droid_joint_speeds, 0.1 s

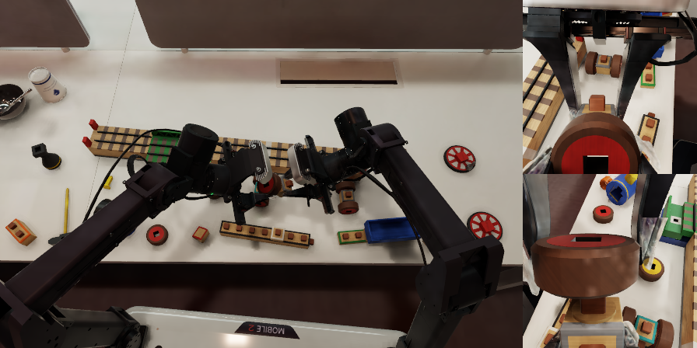R joints 22 110 97 -64 -57 -80, 324 -22 188, -21 82 -53, 96 27 4, 31. L joints -30 83 73 -33 32 33, 307 26 223, 24 -77 -59, -96 -27 -3, 51. Camera 15 5 878, 43 4 -90, 8 -100 0

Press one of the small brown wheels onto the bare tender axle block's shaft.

[0.00, 0.00, 0.00, 0.00, 0.00, 0.00, 1.00, 0.00, 0.00, 0.00, 0.01, 0.00, 0.00, 0.88]
